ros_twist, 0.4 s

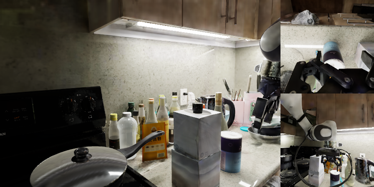R 385 -183 199, 17 1 -99, -4 100 0, 88. Camera 140 489 396, 81 -57 -13, -58 -82 -3

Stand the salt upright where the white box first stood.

twist: {linear: {x: -0.001, y: 0.001, z: 0.000}, angular: {x: 0.00, y: 0.00, z: 0.00}}
gripper: {position: 0.088}
